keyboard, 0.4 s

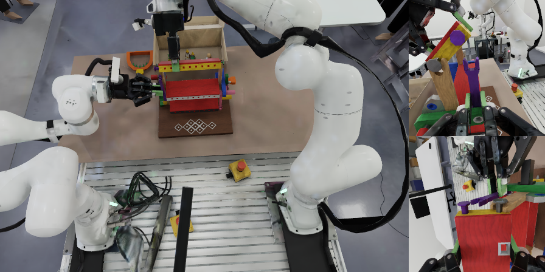R -99 638 558, 5 76 -64, -6 65 76, 73. L -169 722 528, 99 16 6, 5 1 -100, 15. Camera 939, -1 90 43, 100 1 0

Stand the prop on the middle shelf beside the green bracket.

R> d1 f10 x41 L> x15
